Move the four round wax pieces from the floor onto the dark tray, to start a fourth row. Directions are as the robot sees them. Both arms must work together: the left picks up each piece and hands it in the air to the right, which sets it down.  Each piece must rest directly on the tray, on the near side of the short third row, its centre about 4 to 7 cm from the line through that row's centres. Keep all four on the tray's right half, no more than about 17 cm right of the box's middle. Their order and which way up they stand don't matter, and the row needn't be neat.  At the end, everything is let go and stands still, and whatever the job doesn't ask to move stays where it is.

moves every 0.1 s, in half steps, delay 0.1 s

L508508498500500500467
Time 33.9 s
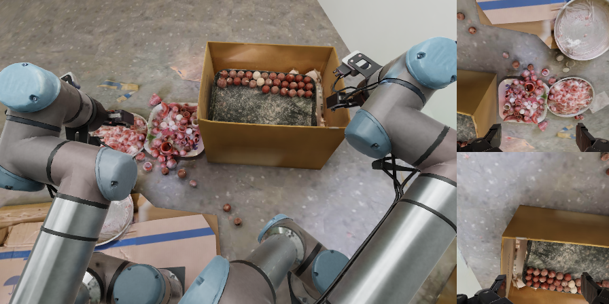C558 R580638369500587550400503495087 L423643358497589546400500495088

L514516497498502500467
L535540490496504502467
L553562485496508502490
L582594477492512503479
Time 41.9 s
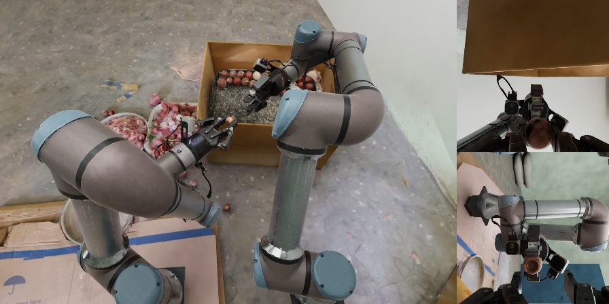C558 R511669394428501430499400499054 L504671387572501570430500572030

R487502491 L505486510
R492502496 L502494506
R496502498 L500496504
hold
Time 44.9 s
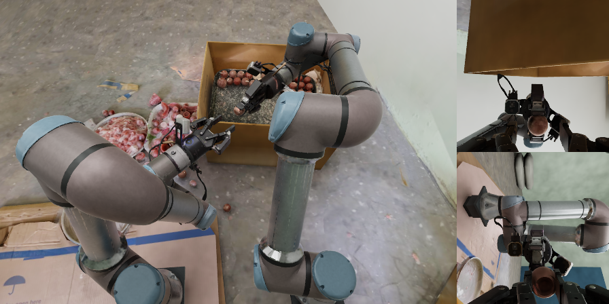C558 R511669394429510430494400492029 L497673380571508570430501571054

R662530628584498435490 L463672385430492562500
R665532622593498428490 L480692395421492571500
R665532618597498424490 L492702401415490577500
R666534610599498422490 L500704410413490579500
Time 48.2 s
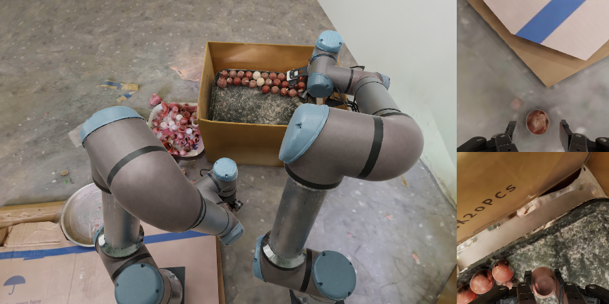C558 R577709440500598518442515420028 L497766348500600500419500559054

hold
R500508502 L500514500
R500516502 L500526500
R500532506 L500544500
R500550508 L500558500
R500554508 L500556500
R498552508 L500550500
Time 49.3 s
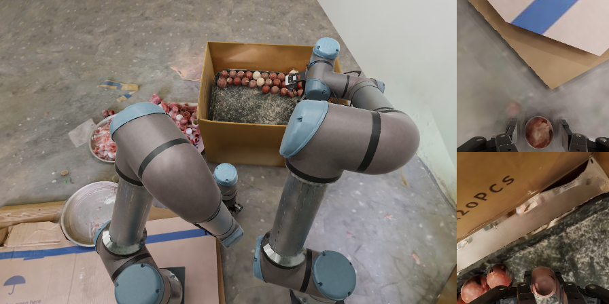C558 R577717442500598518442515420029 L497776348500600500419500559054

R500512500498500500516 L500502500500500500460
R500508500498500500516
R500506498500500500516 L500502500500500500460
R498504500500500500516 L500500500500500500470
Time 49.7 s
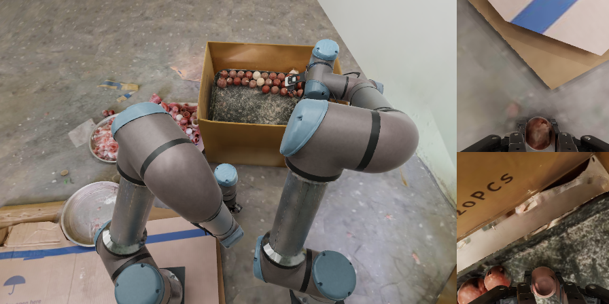C558 R577718442500598518442515420033 L497776348500600500419500559031

R498502500500500500512 L500500500500500500470
L500500500500500500470
hold
hold
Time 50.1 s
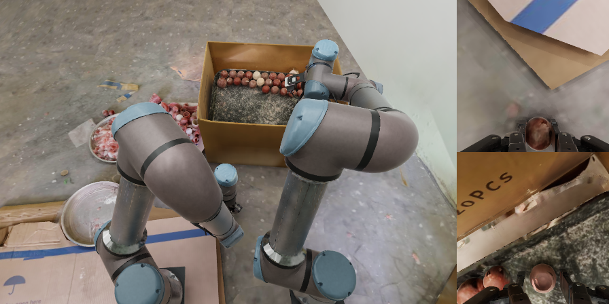C558 R576719442500598518442515420045 L497776348500600500419500559031

R500488496 L500488500
R500476494 L500478500
R501442488 L500444502502500498490
R501406482 L500412502504500496490
R488362469487500509509 L502368508517502485490
R475330456475502518509 L501332516530502474490
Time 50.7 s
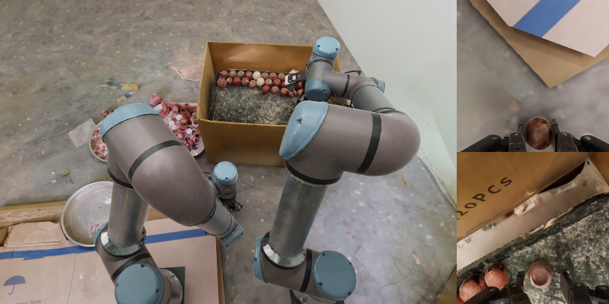C558 R576710440499599516442513419045 L497766348502600502419500559031

R442320438452502537509 L500304530547504459490
R413318422433504552509 L499288542561506448490
R385340411420504563500 L501280556574508438490
R368362404409504571500 L498278568582510431490
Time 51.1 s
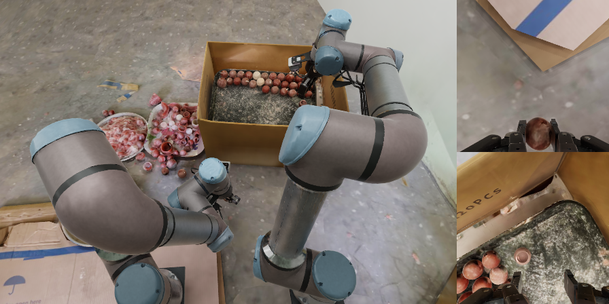C558 R569692433484599496442488420054 L498746352519596520420503561031

R354390403405504574500 L497282578587510427490
R348410404403504576500 L495284586589510423490
R341426406401506576500 L494284592591510423490
R341436408401506576500 L494284596591510421490
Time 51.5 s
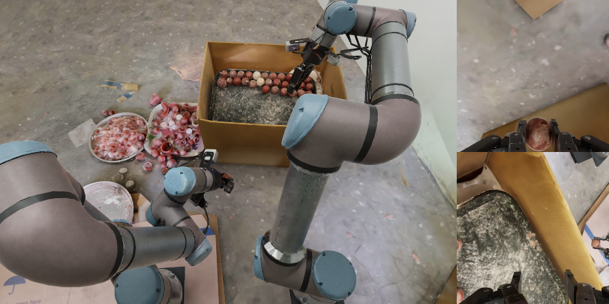C558 R551680421456580460452441435054 L498720362547573550424504565031

R338444406401506576500 L498284598591510423490
R334446404401506576500 L500282602589508425490
R334452400407506570500 L508292601580508433490
R336456396414504567500 L512304595572506442490
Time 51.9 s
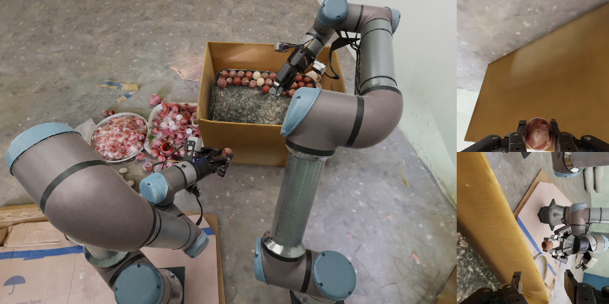C558 R532674409435541436475409467054 L499694375567533567428504569031

R356466401429504554500 L521336583555506455490
R373476408443504543500 L528362572542504467490
R406484426462504528500 L527400556527502480490
R431490444477502517500 L525428542517502487490
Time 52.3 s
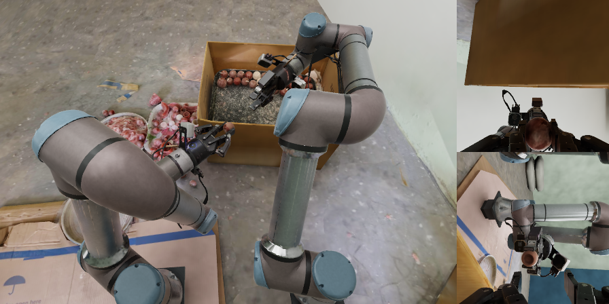C558 R515670398429506430496400495054 L502675384571505570430501571031

R456492463487502509500 L518454527508500495490
R473492476496500504500 L511474517
R487494487 L505484508
R492496494 L504490504
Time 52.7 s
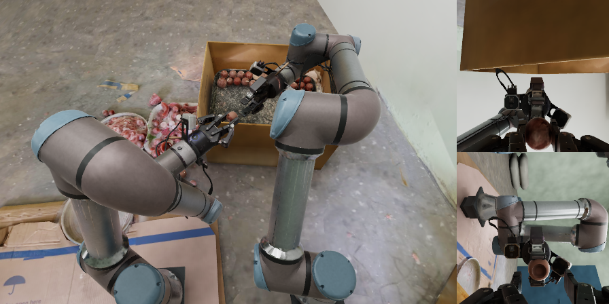C558 R510670393429500430500400500054 L504670388572501570430500572031

R496496498 L502494502
R498496500 L502496500
hold
hold
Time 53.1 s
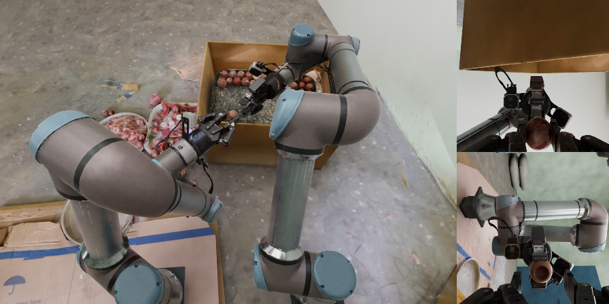C558 R509670393429500430500400500054 L504670388571500570430500571031

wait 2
R493500492
R483500483
R468500468
R455502455
R457502457
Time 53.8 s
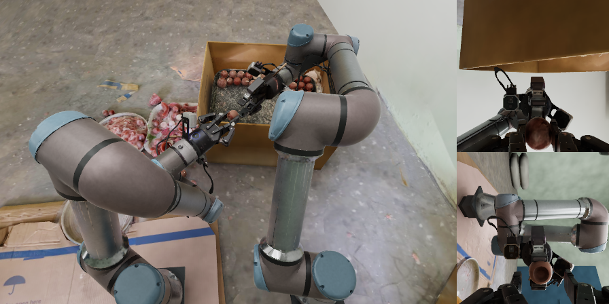C558 R507669391429500430500400500054 L504669388571500570430500571031

R462502462
R474502472
R483502483
R491502489500500500460
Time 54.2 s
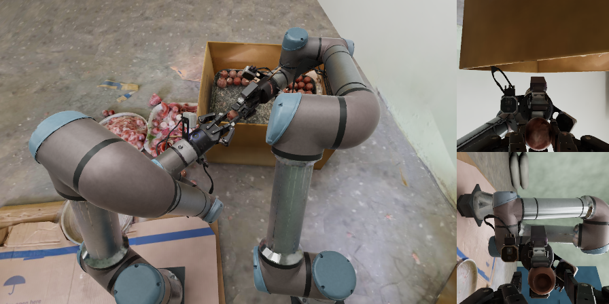C558 R502669386429500430500400500054 L504669388571500570430500571031

R496502496500500500460
R498502498498500500460
hold
R500502500498500500461
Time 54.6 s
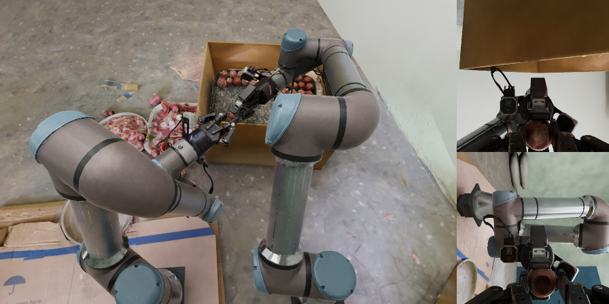C558 R502669386429500430500400499030 L504669388571500570430500571031

R500500500498500500470
R500500500498500500470 L500502502498500500524
R500500500498500500470 L500502500498500500524
L500502500500500500524
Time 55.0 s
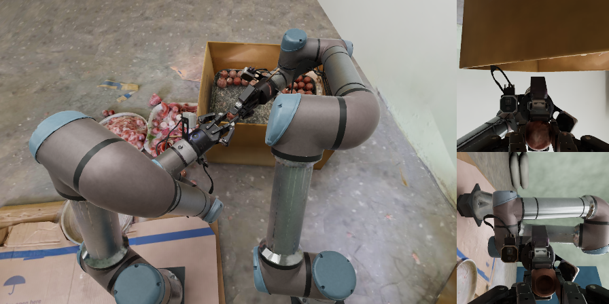C558 R502669386429500430500400500030 L504669388572500570430500572031

L500502500500500500523
R509502509 L491500491500500500520
R517502517 L483500483
R544504541508500497490 L454506463496498502500
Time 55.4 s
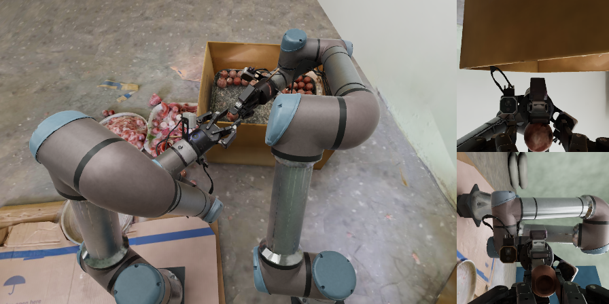C558 R502669386429500430500400501030 L504670387572500570430500572054

R566504562515500491490 L429510446494498502500
R598508592536500474490 L391540441477490509500
R623514614555498459490 L359568443463484516500
R639520625572498444490 L340606462442476524500
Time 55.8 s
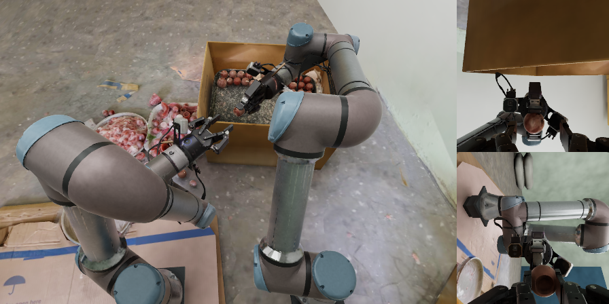C558 R510670394429510430494400492030 L494672382570505571429502570054

R646524627584498435490 L327632479428470530500
R647526623593498428490 L326654499416464535500
R645528621597498426490 L327666511405462540500
R645532617599498424490 L332672520399458542500
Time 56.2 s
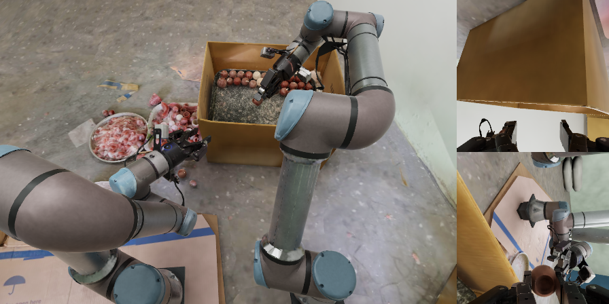C558 R527674408439551439469414459030 L474689380558536573419512558054

R643534613599498424490 L334672524395458544500
R646540609599498424490 L336672526395456546500
R646544607599498424490 L336672526393456545500
R646566609599498424490 L340678526393456545500
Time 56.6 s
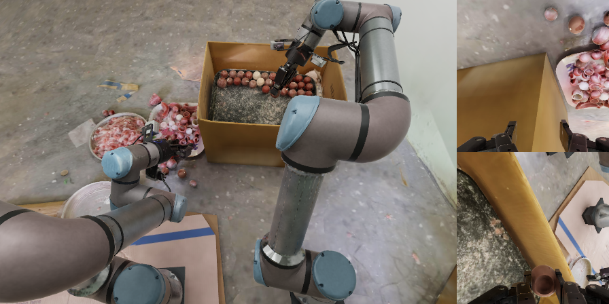C558 R546680423465589472447456428030 L453713385533578554407516533054

R643584611599498424490 L344682524395456546500
R624610602588498433490 L356690521403460542500
R604630593576498443490 L369698520409462540500
R574630571553498459490 L391698517426470531500
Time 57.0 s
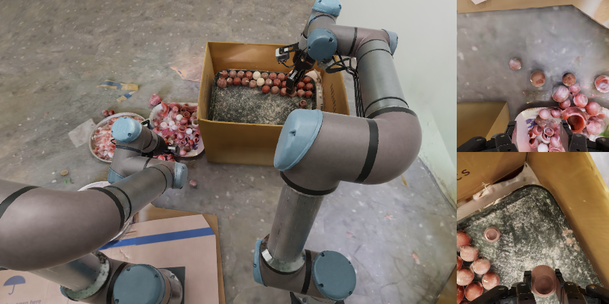C558 R560691434490599503442497419030 L437732388513596525401509513054

R549626553534500474490 L411698515440476526500
R528600536519500485490 L437678510461484518500
R515582523508500493490 L460660506475490510500
R507552514 L476622503488494505500
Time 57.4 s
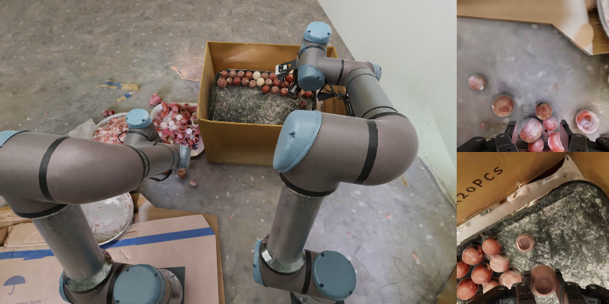C558 R566705440500599517442514420030 L427755389501600502400501503054

R503532508 L488592503494496504500
R502516504 L494558502
R502508502 L496534502
R502504502 L498518502
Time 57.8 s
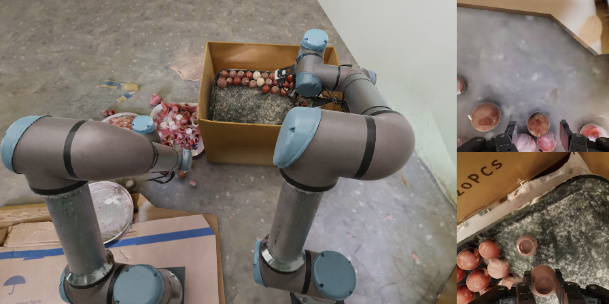C558 R566709441501598517442515420030 L426766389500600500400500501054

L498508502
hold
hold
hold
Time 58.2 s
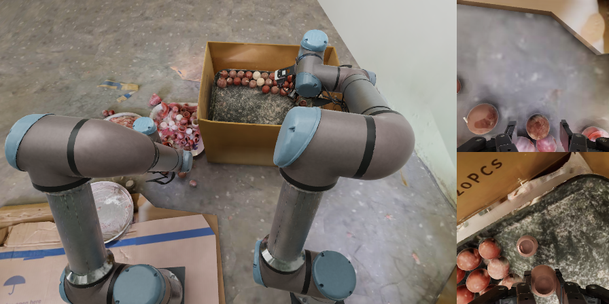C558 R566709441501598518442515420030 L426767389500600499400500501054

hold
R500506502 L500512502
R500512502 L502524502
R500528504 L502540502
R500544506 L502554502
R500548508 L502552502
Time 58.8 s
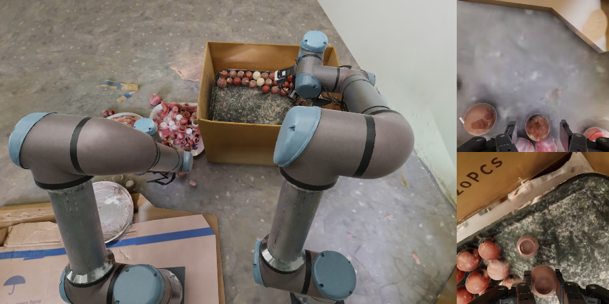C558 R566712442501598518442515420030 L425770390500600500400500501054

R500546508 L502548500
R500538506 L502534500
R500532506 L502522500
R500522504 L502512500500502500460
